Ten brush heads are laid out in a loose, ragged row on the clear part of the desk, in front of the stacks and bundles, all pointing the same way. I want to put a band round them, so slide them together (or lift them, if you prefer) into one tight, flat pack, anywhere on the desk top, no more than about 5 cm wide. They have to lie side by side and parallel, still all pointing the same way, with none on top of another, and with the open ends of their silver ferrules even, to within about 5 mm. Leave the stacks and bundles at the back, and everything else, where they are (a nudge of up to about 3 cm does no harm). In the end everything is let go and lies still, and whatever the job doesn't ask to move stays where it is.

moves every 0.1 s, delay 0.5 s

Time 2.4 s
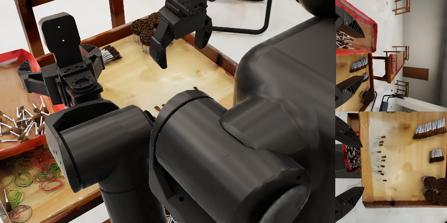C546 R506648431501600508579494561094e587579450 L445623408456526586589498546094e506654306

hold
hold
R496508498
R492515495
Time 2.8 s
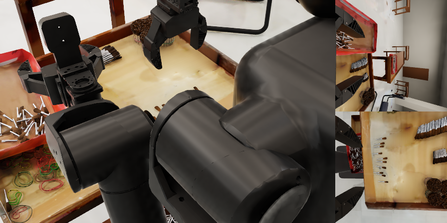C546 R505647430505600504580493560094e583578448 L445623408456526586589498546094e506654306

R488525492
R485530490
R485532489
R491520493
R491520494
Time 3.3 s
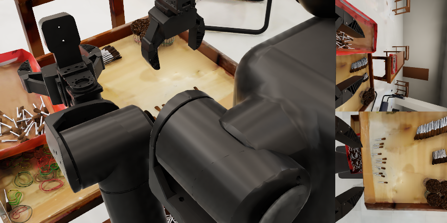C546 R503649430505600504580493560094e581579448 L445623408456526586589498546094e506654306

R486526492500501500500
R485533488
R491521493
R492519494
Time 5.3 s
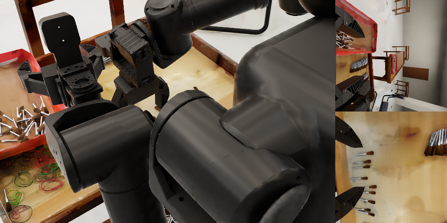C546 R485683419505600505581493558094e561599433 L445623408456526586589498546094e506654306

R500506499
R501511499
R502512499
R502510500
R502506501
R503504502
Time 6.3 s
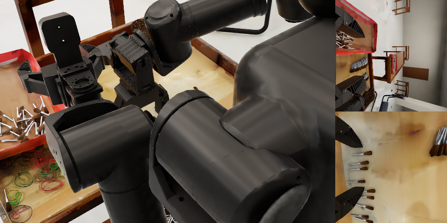C546 R485688418505600504581493558094e560601431 L445623408456526586589498546094e506654306

R523497517503500496500
R523497516503500496500
R523498516502501498500
R522499515
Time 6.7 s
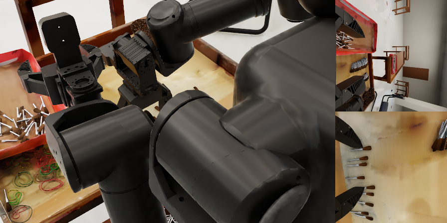C546 R489688420509599506580489558094e562601433 L445623408456526586589498546094e506654306

R523500517
R522500516
R522500516
R522500515
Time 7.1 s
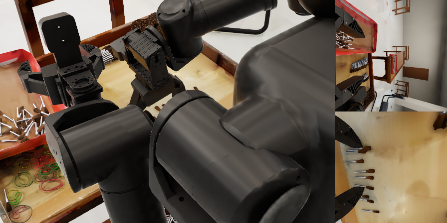C546 R497688426514599510580483558094e567600437 L445623408456526586589498546094e506654306

R522499516
R522499516e517488510
R522500516e517487509
R523499517
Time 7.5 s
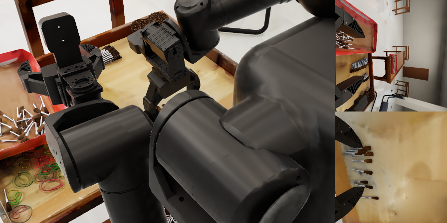C546 R506688433513599510580483557094e575599442 L445623408456526586589498546094e506654306

R524500516
R523500517
R518500513
R514499510
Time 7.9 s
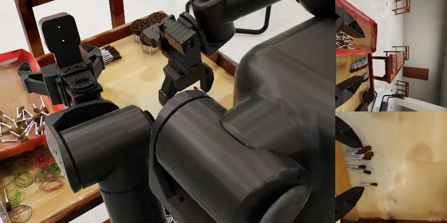C546 R515688439513599510580484557094e583597446 L445623408456526586589498546094e506654306

R509499506
R507500506e502491502
R497490499501499506500e512488504
R490479495503498513500
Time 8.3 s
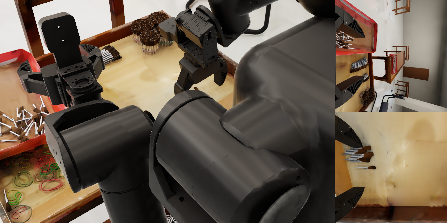C546 R523688445514599510580483557094e591594449 L445623408456526586589498546094e506654306

R480471484503502517500
R475467478502507518500
R484480483499525514500
R497494493496543509500
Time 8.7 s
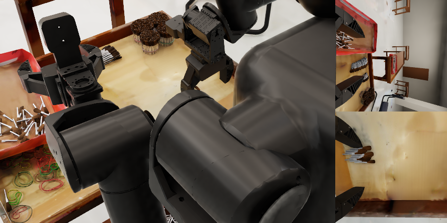C546 R526687447512599510580485557094e595592450 L445623408456526586589498546094e506654306

R503502495494549506500
R501501495494548507500
R500501494494548508500
R501502494494548507500
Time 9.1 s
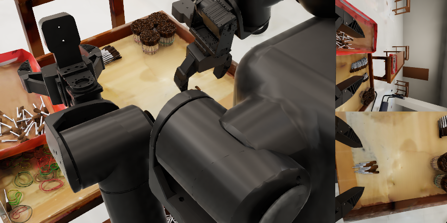C546 R518676443490598515588502547094e603591451 L445623408456526586589498546094e506654306

R500501494494548507500
R499501495494549508500
R499501497496528505500
R499501498498507501500
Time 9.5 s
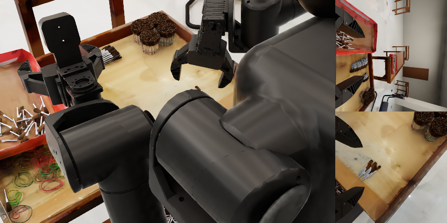C546 R518675443490598516597514478094e603600449 L445623408456526586589498546094e506654306

hold
hold
hold
hold
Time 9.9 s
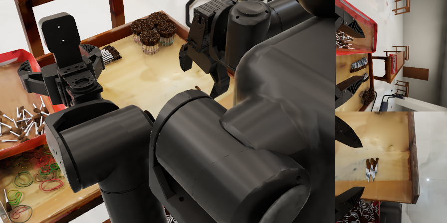C546 R518676441490598515560518422094e594610444 L445623408456526586589498546094e506654306

R499514499
R498528499
R501529498
R501520499
R500511500
R501508499
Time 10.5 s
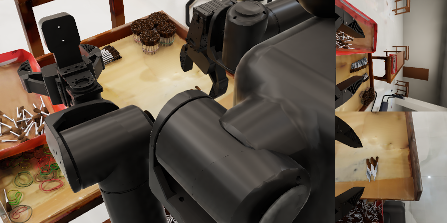C546 R518677441489598514557518420094e593612443 L445623408456526586589498546094e506654306

R499505501
R499503502
R494501508
R490501513
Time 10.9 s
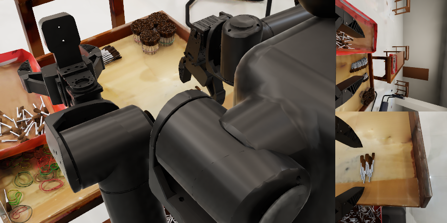C546 R518686441490598514557517420094e593617440 L445623408456526586589498546094e506654306

R489500517
R489499518
R491499513
R494500509
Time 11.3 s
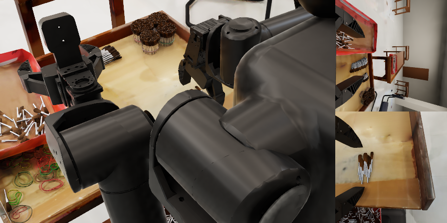C546 R517687442490599514557517420094e593618440 L445623408456526586589498546094e506654306

R497500505
R498499503
R504499493
R510499485
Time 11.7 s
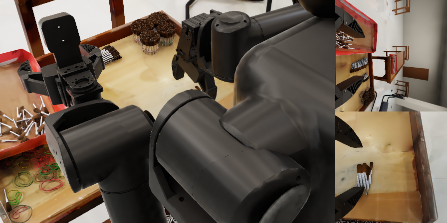C546 R513688448490599514557517420094e592618440 L445623408456526586589498546094e506654306

R514501481
R515502481
R516501491
R517501502
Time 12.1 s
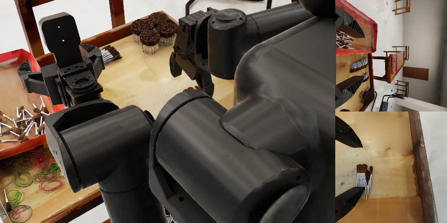C546 R512687449490598514557518420094e591617440 L445623408456526586589498546094e506654306

R512501509
R506502508
R498501510
R494501513
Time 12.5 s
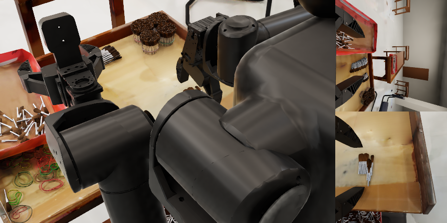C546 R518687442490598514557517420094e594618440 L445623408456526586589498546094e506654306

R491500515
R490500515
R492500512
R494499509
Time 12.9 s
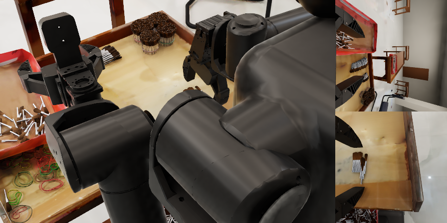C546 R520687445490598514557517420094e598618441 L445623408456526586589498546094e506654306

R497499505
R498500502
R498496498
R498492495
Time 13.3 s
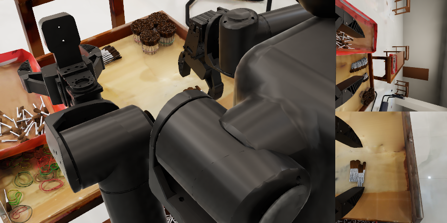C546 R517688450490599514557517420094e596617441 L445623408456526586589498546094e506654306

R487492497
R475494501
R468498501
R466501499
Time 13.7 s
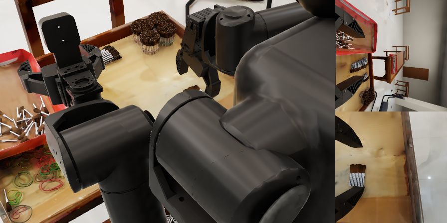C546 R516687452490599514557517420094e595617441 L445623408456526586589498546094e506654306

R479505499
R493508501
R502508502
R503505500
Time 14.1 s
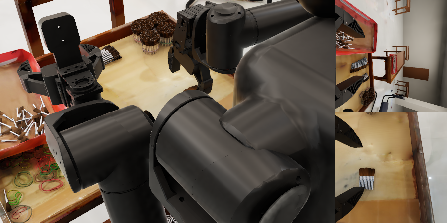C546 R509685451490599514557517420094e589616440 L445623408456526586589498546094e506654306

R506502504
R510501507
R510501506
R508501505
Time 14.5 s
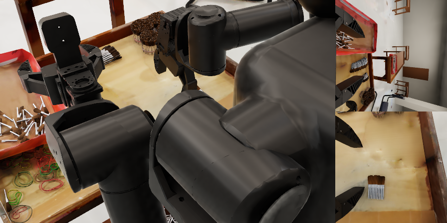C546 R502687451490598514557518420094e582616437 L445623408456526586589498546094e506654306

R502498501
R497496498
R494482495
R494471495
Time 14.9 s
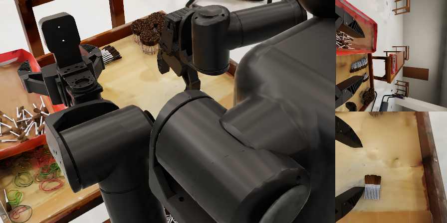C546 R504687452490598514557517420094e584616438 L445623408456526586589498546094e506654306

R494463498
R496463499
R498478500
R500493502
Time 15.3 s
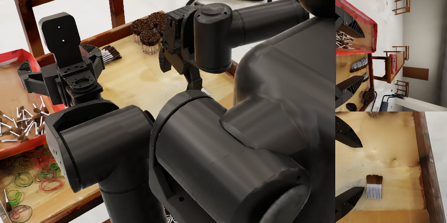C546 R505685452491599513557516419094e584614439 L445623408456526586589498546094e506654306

R502501500
hold
hold
hold
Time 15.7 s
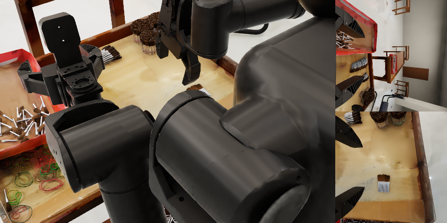C546 R503672451490598514557517420094e582608442 L445623408456526586589498546094e506654306

hold
hold
hold
hold
